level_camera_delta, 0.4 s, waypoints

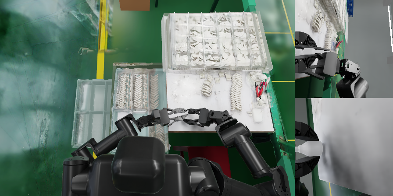R 231 1086 255, -75 63 20, -26 0 -97, 34. L 217 1017 255, 98 1 21, 21 0 -98, 14. Camera 1526, 1 95 32, 100 -1 0

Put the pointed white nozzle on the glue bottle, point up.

R500504500500500500466 L501508498500500500486
